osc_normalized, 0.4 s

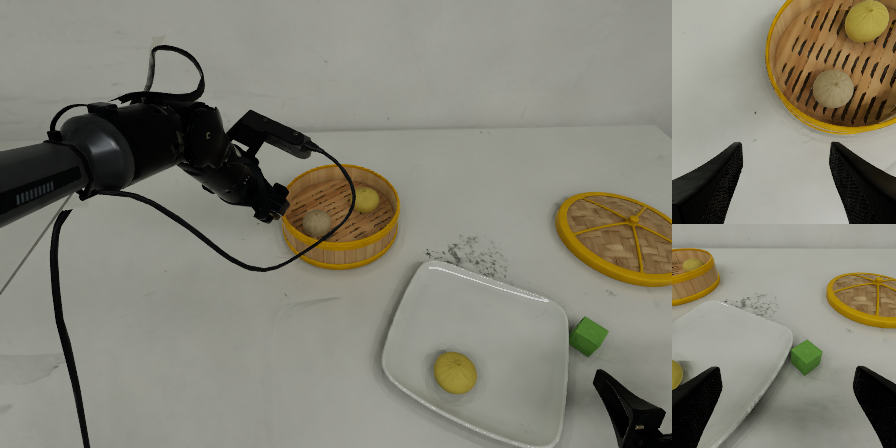R 168 -287 113, 91 8 -41, 7 -100 -3, 100. L 434 162 142, 49 -13 -86, -51 -85 -16, 66. Camera 23 47 513, 69 0 -72, -2 -100 -2

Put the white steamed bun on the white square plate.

[0.000, 0.000, 0.000, 0.000, 0.000, 0.000, -1.00, 0.140, -0.203, -0.023, 0.000, 0.097, -0.111, -0.31]
